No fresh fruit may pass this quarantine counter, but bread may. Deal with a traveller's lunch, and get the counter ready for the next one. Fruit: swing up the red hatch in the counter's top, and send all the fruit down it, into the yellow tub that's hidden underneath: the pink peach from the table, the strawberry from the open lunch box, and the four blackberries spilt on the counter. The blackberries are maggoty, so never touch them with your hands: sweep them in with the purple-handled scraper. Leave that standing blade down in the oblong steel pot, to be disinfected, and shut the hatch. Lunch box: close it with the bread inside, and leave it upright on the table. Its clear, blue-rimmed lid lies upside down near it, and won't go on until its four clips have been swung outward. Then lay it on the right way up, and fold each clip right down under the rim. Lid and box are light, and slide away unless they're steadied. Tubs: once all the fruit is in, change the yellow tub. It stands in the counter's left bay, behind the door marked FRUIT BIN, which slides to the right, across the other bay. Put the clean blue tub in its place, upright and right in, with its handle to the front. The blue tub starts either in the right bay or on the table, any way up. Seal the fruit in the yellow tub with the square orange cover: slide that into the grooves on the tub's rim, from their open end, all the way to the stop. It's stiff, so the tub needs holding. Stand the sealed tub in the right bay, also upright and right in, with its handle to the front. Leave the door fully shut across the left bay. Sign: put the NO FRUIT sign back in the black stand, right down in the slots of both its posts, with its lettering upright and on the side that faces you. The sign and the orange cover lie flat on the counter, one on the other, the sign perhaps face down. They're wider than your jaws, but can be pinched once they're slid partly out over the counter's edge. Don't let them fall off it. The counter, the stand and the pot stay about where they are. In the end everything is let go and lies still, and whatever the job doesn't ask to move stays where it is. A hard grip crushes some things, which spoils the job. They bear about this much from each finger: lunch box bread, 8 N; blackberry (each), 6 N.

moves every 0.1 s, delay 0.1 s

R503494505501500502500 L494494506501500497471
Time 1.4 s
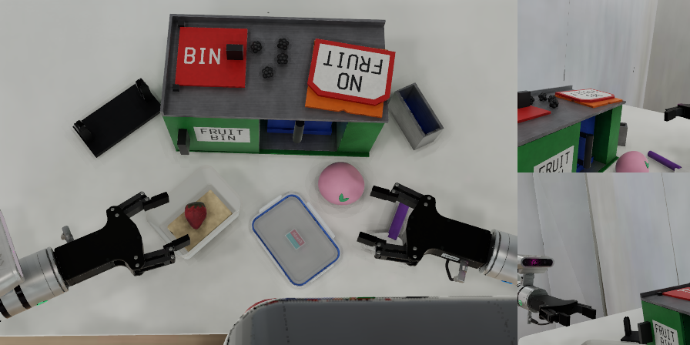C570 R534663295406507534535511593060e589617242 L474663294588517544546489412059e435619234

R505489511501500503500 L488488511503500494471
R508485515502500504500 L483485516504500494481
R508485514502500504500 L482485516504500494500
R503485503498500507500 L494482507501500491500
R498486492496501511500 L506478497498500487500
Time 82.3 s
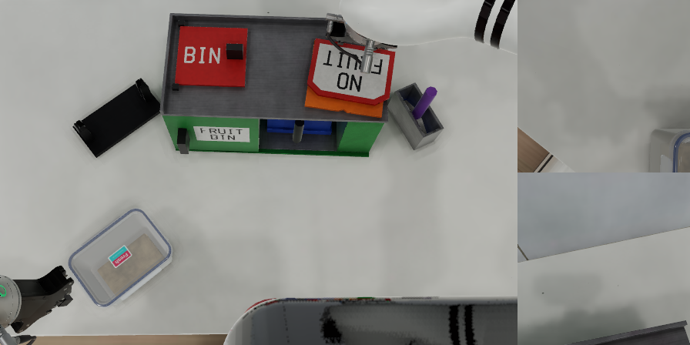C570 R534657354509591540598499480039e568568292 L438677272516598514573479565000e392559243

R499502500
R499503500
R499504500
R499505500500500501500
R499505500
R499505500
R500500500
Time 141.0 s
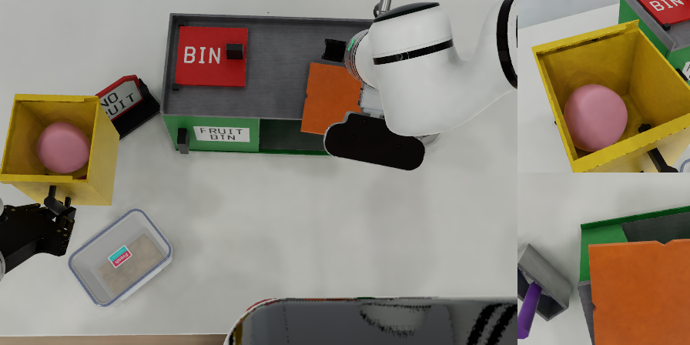C570 R531654347500584555402488518017e568549290 L440662297525579556591500459014e392553242

R519491464509503530500
R522493464511506531500
R522501461511507532500
R520505461512508532500
R516511459513510532500
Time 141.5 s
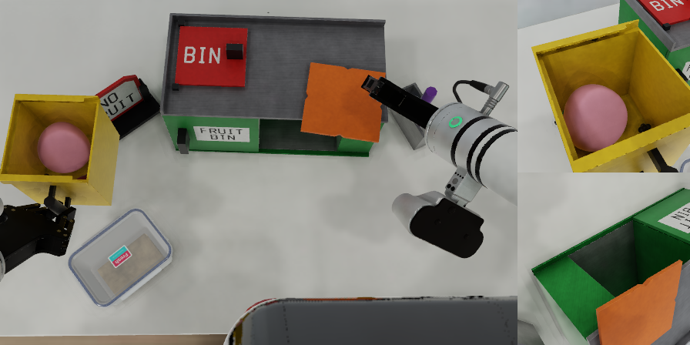C570 R537649331464562569424437517017e606566278 L440662297525579556591500459014e392553242

R511515454514510533500
R501522452513509535500e505576418
R492527450512508537500e479573433
R477526459511504537500e460569454
R467520471510501534500e445562470
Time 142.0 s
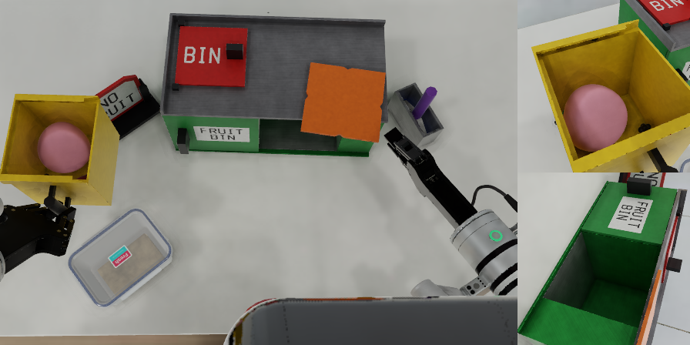C570 R541657316453524585470405510017e615597247 L440662297525579556591500459014e392553242

R474508490509502521500
R485500501507504513500
R493499502503502507500
R496499500
hold
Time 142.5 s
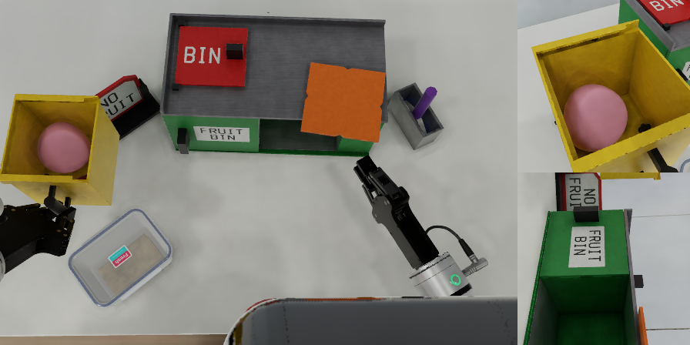C570 R533661312452501588500400500017e597615239 L440662297525579556591500459014e392553242

hold
R494500511
R489500522
R486500525
R487501521
R490501515
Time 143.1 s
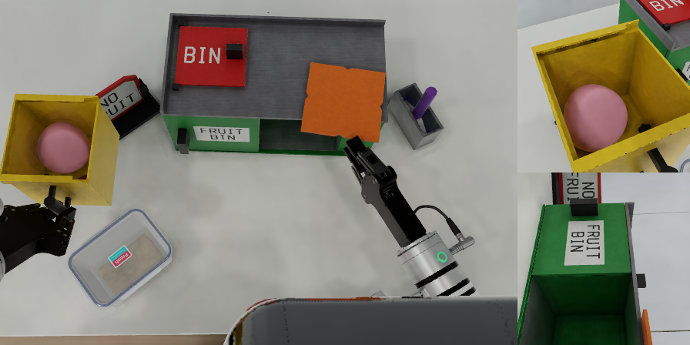C570 R529661319452500588499400500017e595615243 L440662297525579556591500459014e392553242

R493500511
R494500510
R494500511
R496500506
R498500502
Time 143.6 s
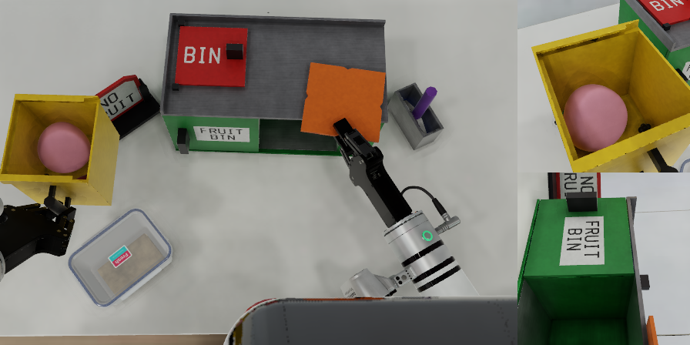C570 R526661324452500588500400500017e592615246 L440662297525579556591500459014e392553241

hold
hold
R500501501500501500483 L512498496502508499490
R500501501500501500483 L523497492504517499490
R500500500500500500491 L534498487506526499490
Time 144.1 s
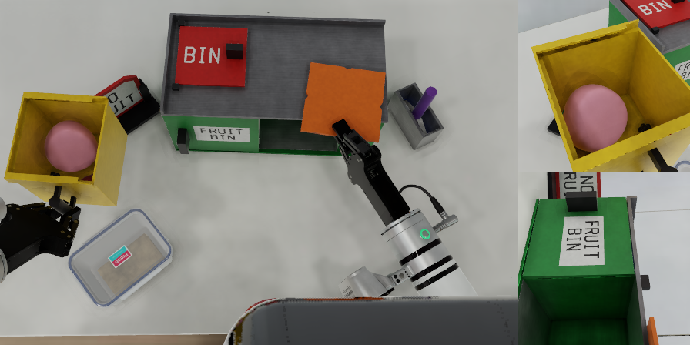C570 R526661325452500588500400500006e592615246 L443662296530578555587501451014e391554240

L538499485507530499490
R500488496500498501500 L543506485505533501490
R499477491500495502500 L543514485503534503490
R500472471500488502497 L549520497500533501490e530491601
R500472453500482502497 L554525504494528499490e555471648
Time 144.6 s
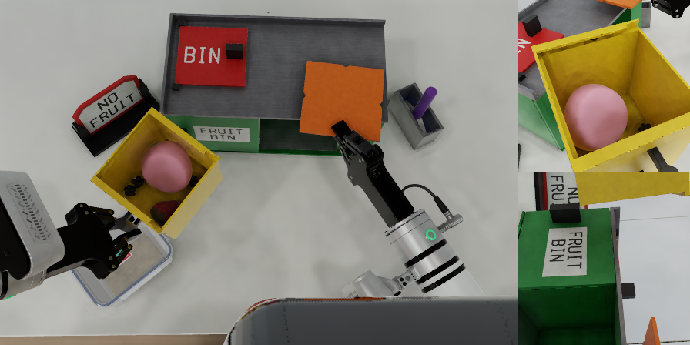C570 R524655321447499585502400501004e597613247 L463664291556574538547509412013e392566234

R496484443501480500497 L550538519493532504490e589464678
R492496442502481498497 L551545535494536507490e625474677
R485506440502482498497 L545543533496533506490e631483649
R483509442503484499497 L538536534500529504490e629492616
R483522446500487498497 L526526534503520503490e607496581
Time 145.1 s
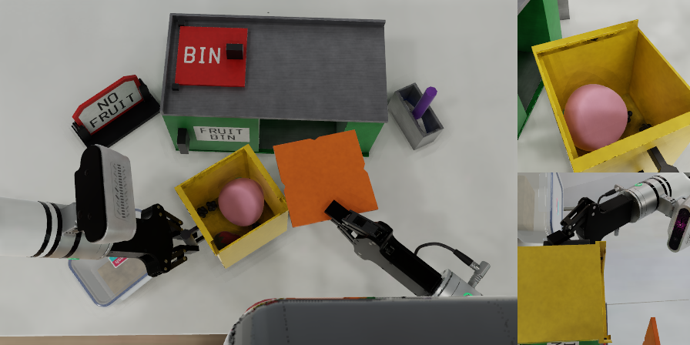C570 R519651292422499562501400499004e607606246 L479679289563577505513496401013e406569267

R483530449497490499497 L518518537506513502490e583500553
R487528460497493499497 L513508537508507501490e556500531
R489521470497495499497 L508502526506502501490e527500513
R500500500500500500497 L500500500500500500490
R500500500500500500497 L500500500500500500490
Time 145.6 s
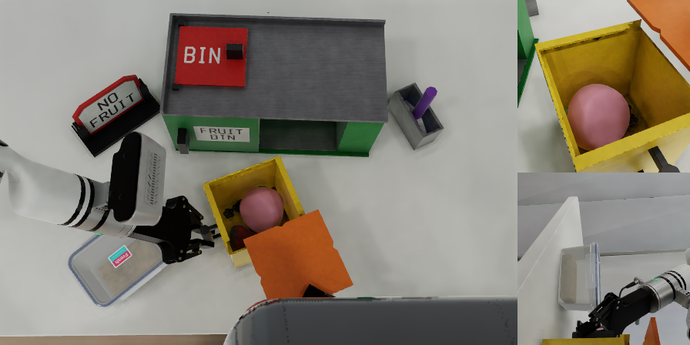C570 R513663272414503551498400503004e601612241 L484684291563578496499496400014e426569283

R501503499 L495506504
R498504495 L499502497
L500501497
L499501497e507499504
L499501497e507499504
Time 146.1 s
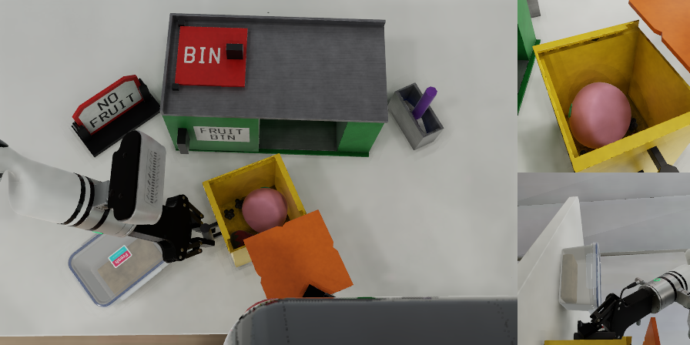C570 R513663272414504551498400503004e601612241 L483685292562578497499497400014e424569283

hold
hold
hold
hold
hold
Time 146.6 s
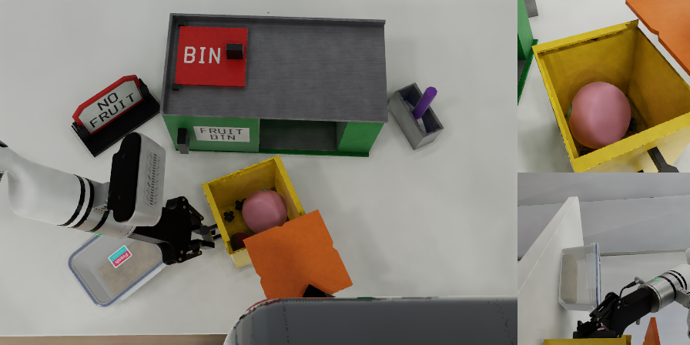C570 R513663272414503551498400503004e601612241 L483685292563578496498496400014e426569283

hold
hold
hold
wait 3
R499500495 L501500501501500500490
R497500491 L502499501502500501490
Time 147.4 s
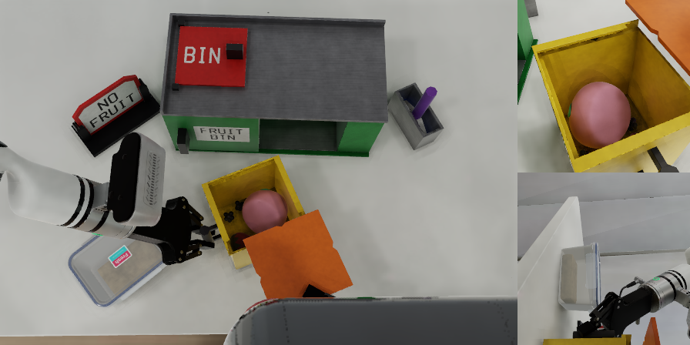C570 R513663272414503551498400503004e601612241 L483685292563578496498497400014e426569283

R497501490 L503499502
R498501494 L502499502
R498501495 L502499503501500500490
R498501494 L502500503
R498501493 L502500503502499500490
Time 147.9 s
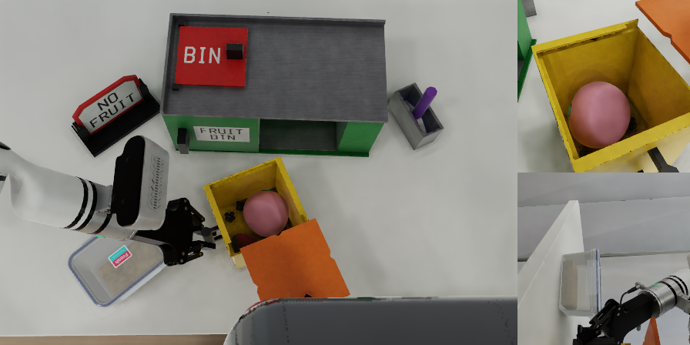C570 R512664269414503551498400503004e601613239 L484685292562579497498498400014e426569283

R498501494500500501497 L502500503
R498501494 L501501502
R498500495
R499500497 L500500502
L500500502
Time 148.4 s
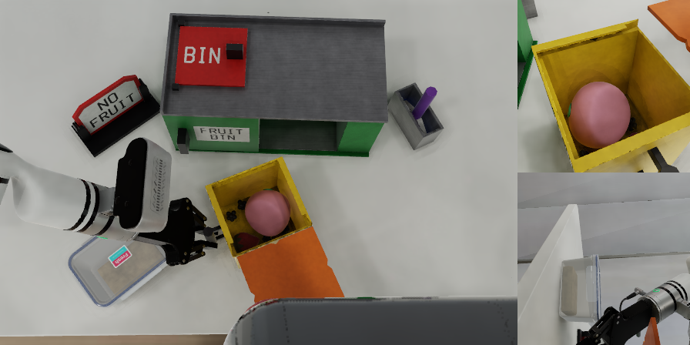C570 R511664267414502551499400503004e599614237 L484685292562579498498500400014e425569283

L500500502
L500500502
L500500502
L500500502
L500500502
L500500502
R498505505499499499497 L500500502
R496511510 L500500502
R497512510 L500500502
R498508505 L500500502
R497504506 L500500502
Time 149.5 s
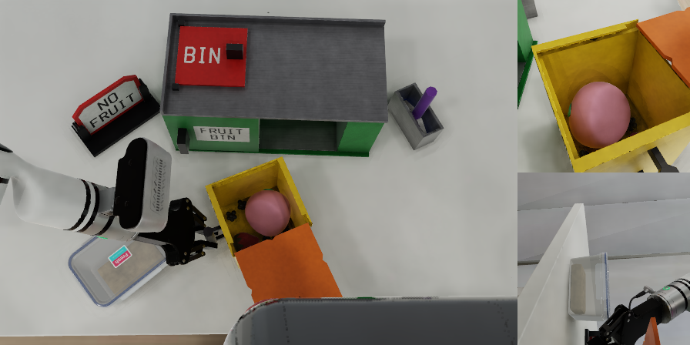C570 R510668269413504550498400504004e597615238 L484685292562579498498500400014e425569283

R496502508 L500500502
R495502513502500500497 L500500502
R494502516 L500500502
R493502518502500500497 L500500502
R492502519 L500500502
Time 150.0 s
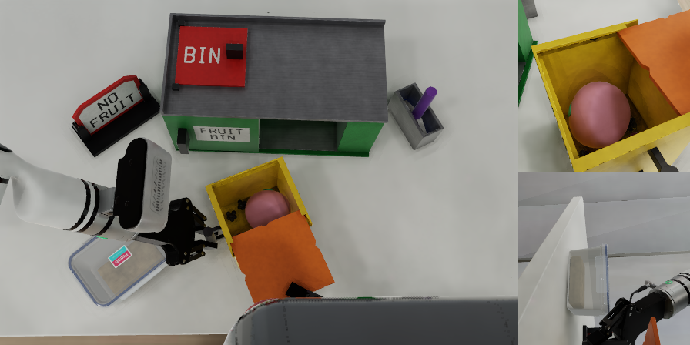C570 R508668274413502550499400502004e593616240 L484685292562579498498500400014e425569283

R491501522 L500500502
R491501524 L500500502
R492501523
R492501521
R496501513
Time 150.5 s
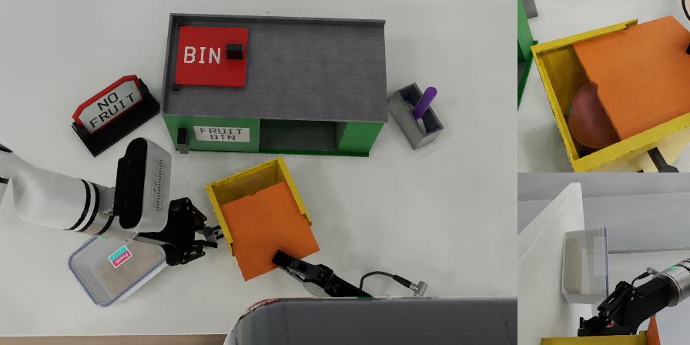C570 R504668284413502550499400501004e590617245 L484685292562579498498500400014e425569283

R499501505
hold
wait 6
R500501501500500500514
R500501501500500500509
R500500500501500500507
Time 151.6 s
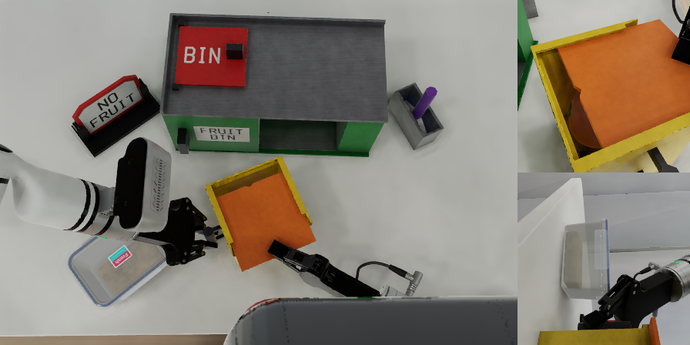C570 R503669287413502550498400501009e588617246 L484685292562579498498500400014e425569283

hold
hold
hold
R504500488
R509500477
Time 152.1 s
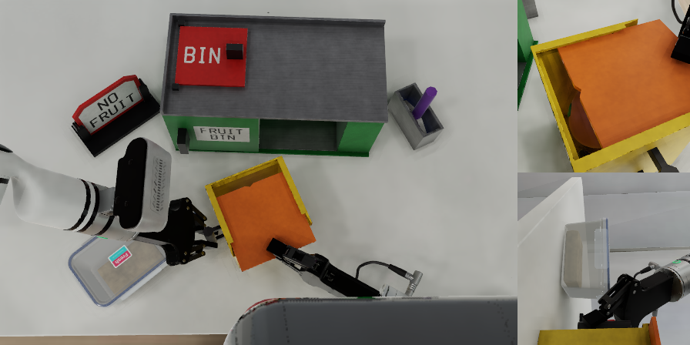C570 R504669286413502550498400500012e588617246 L484685292562579498498500400014e425569283

R506496482
R501491495
R498493506
R498499512
R497501514
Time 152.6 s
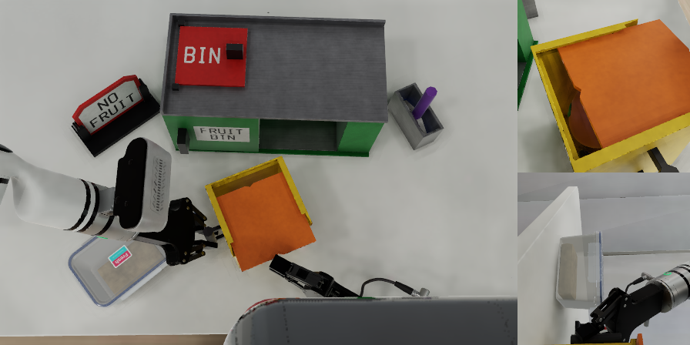C570 R504666282413501550499400501012e592616245 L484685292562579498498500400014e425569283

R495500513
R496500511
R496500510
R498500505
R499500502
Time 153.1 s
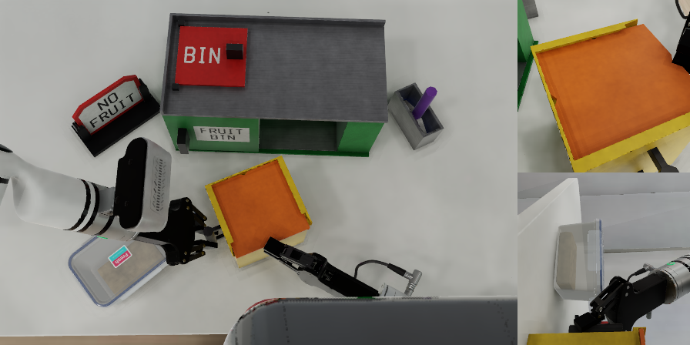C570 R502666287413502550498400500012e591615247 L484685292562579499498500400014e425569283

hold
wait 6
R504500497 L500495501
R507500492 L501490501500498500490
R510500488 L502485502
R511500488 L504483504500498500490
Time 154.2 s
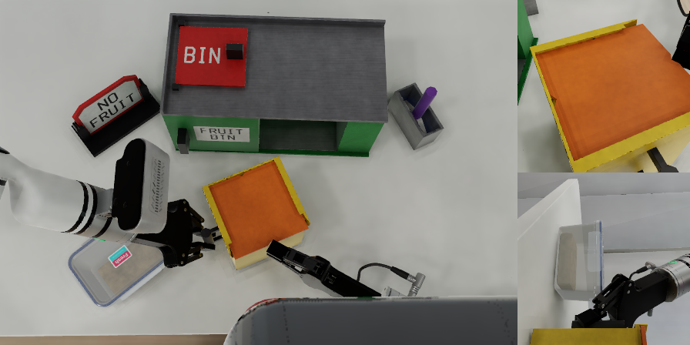C570 R504666285413501550499400500012e592615247 L483684291561580499500499400014e424567283

R517500490498500498500 L508484504499493502490
R522501491497501495500 L513486502498489503490
R526503493497501493500 L516487501498488504490
R527504493497501493500 L515488501498487504490
R527503496497502493500 L517491500498486503490
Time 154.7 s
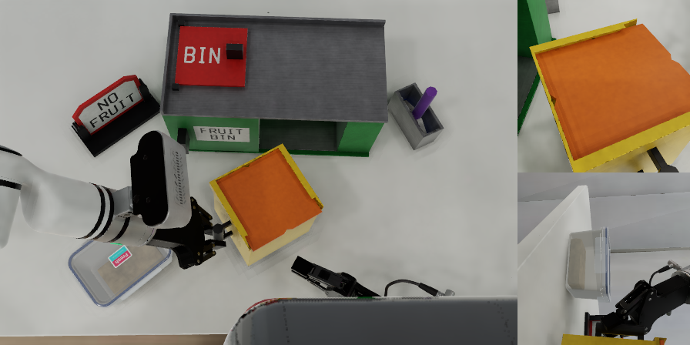C570 R512666280414508550493400503012e601611246 L488678291555583505515496401014e421563282

R528503498497502493500 L517495498498485502490
R529503499497501493500 L517497496498485502490
R529503499497501493500 L518499494498486502490e491537483
R523502500498501494500 L520501495500486501490e500539485
R517501500499501495500 L523500498502487499490
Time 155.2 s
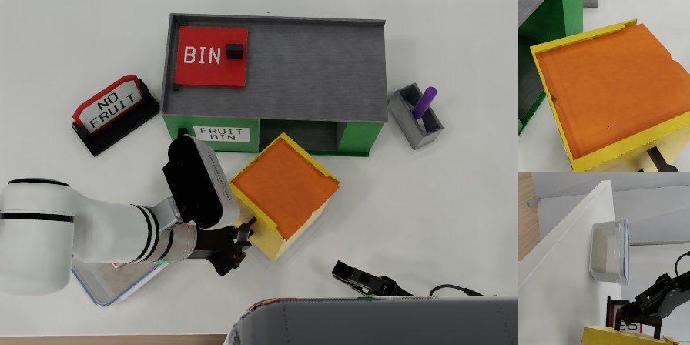C570 R525667279417520552482402509012e611603247 L496677290547587516541494409014e413577272

R514501500499501496500 L523501497502486498490
R514501500498500497500 L522502498502486499490
R510501500 L526503500503483497490
R504500501 L530504504504479495490
L523502504503483495490
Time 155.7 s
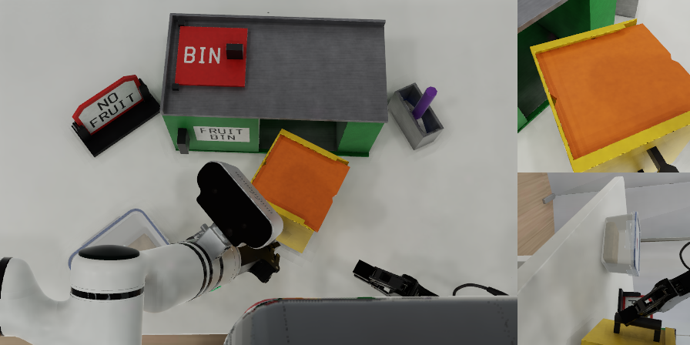C570 R530667279418525552477403511012e615598247 L505680290541585532566497425014e419598263

L514500505502488496490e518520487
L506499506501493498490e509507497
L504498503
L503497503
L502497504
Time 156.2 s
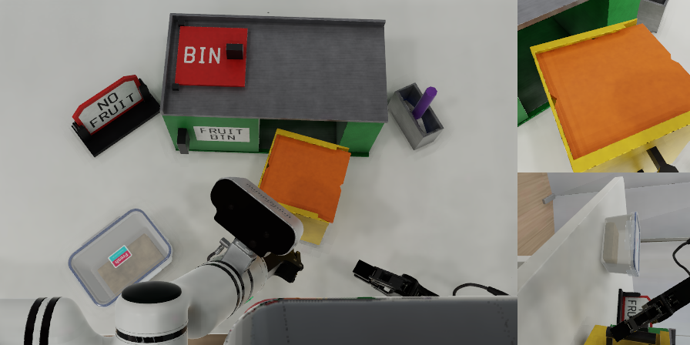C570 R530667279418525552477403511012e615598247 L510681290538584540576496435014e426607257

L502497503
L502497503
L502498502
L501498502
L500499501
hold
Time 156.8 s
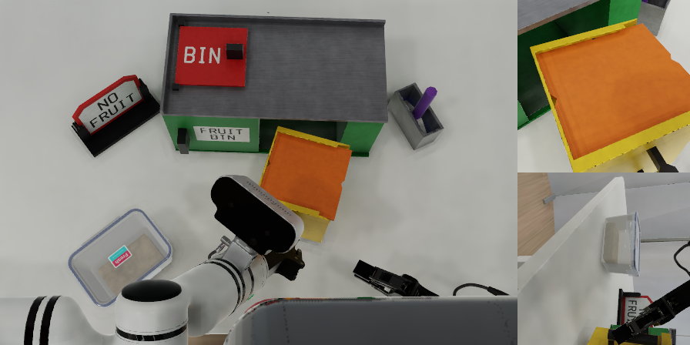C570 R530667279418525552477403511012e615598247 L510680291539583540576496435014e427607257

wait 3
L502498509500498501490
L504495517499495502490
L504497521500492502490
L504502518501490500490
L506502516500488500490
L511499514498488500490
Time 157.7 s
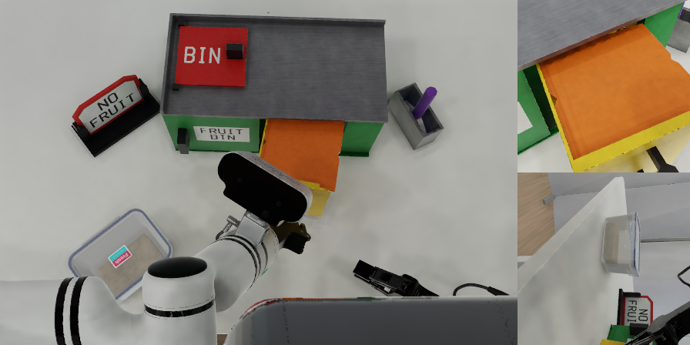C570 R530667279418525552477403511012e615598247 L511680300531584545584498446014e433608260

L514499515499491500490e526499514
L512502517501493500490e521496515
L506504525504497501490
L504505530506500500490
L503505533506501500490
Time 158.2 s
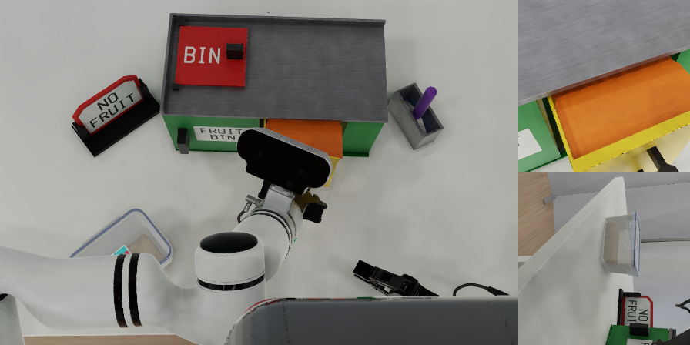C570 R530667279418525552477403511012e615598247 L515681311525582551590499457013e442609264

L502505531504500500490
L502502520e504490514
L503502515e504488515
L501501517501501500490
L498501519
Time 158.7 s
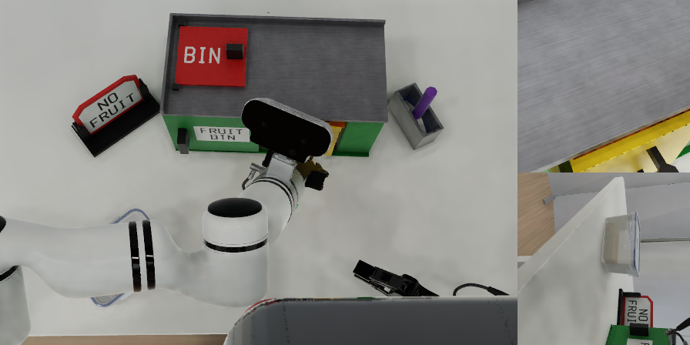C570 R530667279418525552477403511012e615598247 L516682323526580555590500457013e444605269

L499502510
L500501509e504492509
L500502509e504490510
L499501510
L499501507
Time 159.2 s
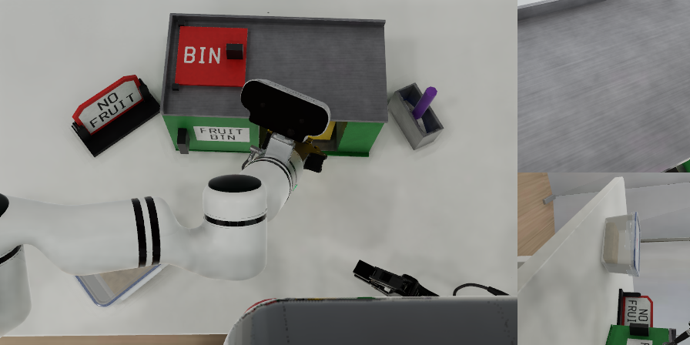C570 R530667279418525552477403511012e615598247 L517683328526579555590500457013e445602272

L499501506
L498501505
L498502505
L498502505e503494506
L499502506e504493507
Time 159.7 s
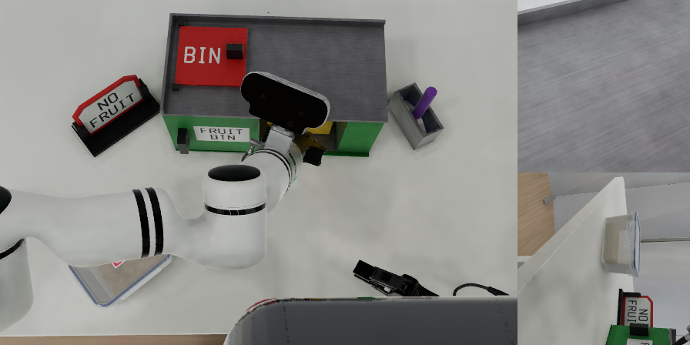C570 R530667279418525552477403511012e615598247 L516683331526579555590500457013e446601274

L499501504
L498501502
L498501501
hold
L498501501
L498501501
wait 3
L499500500501500501514
L499500500501500501513
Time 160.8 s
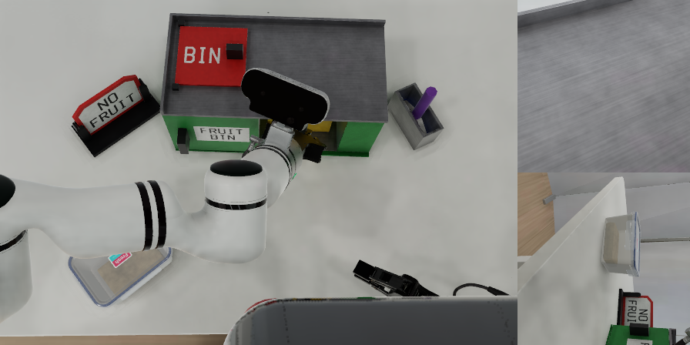C570 R530667279418525552477403511012e615598247 L516684332526579555590500457014e447600275

L500500500500500500511
L502501497
L501501498
hold
hold
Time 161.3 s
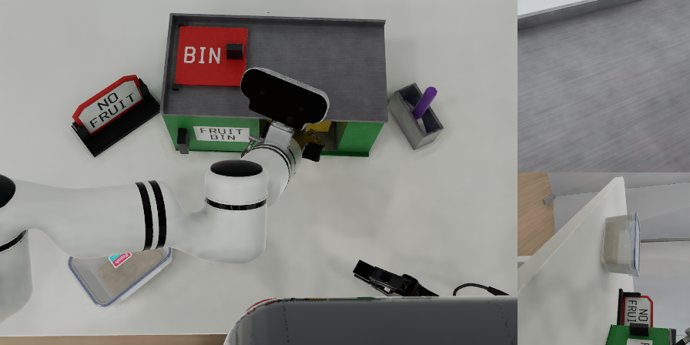C570 R530667279418525552477403511012e615598247 L516684332526579556590501457025e446600275

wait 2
L497494489
L493488480
L489484477
L488483477
L492485480
L494488485e495496502
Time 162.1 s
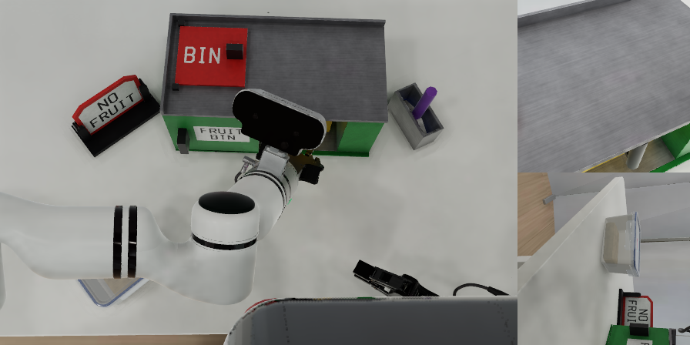C570 R530667279418525552477403511012e615598247 L514677321527579555590500456025e441600274

L495494494e498495504
L497497500
L498499502
hold
hold
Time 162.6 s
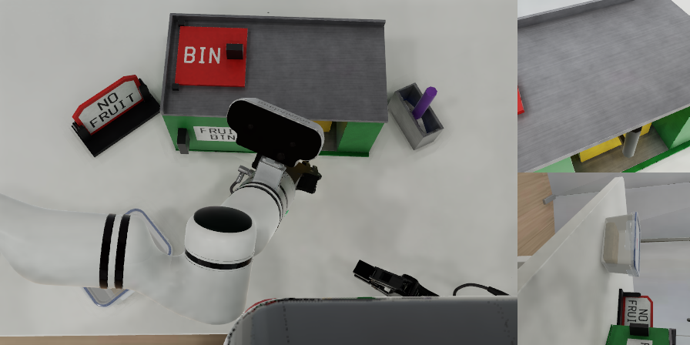C570 R530667279418525552477403511012e615598247 L513674318526579555590500457025e440599274

hold
hold
hold
hold
hold
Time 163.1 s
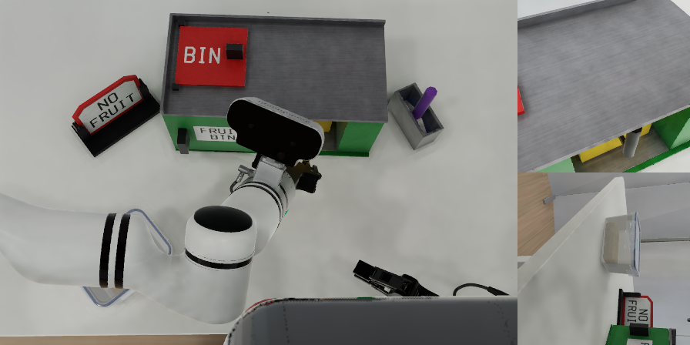C570 R530667279418525552477403511012e615598247 L513674318526579555590501457025e440599274

hold
hold
hold
hold
hold
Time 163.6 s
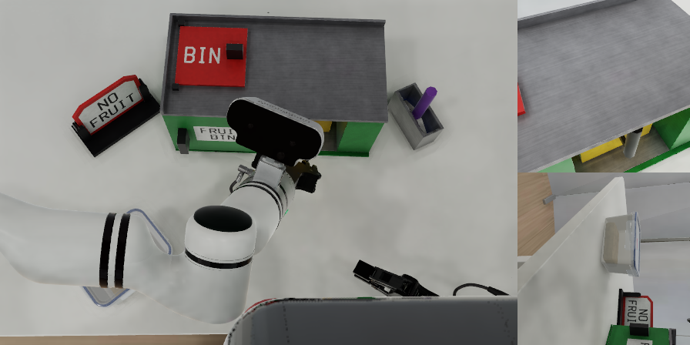C570 R530667279418525552477403511012e615598247 L513674318526579555590501457025e440599274

done
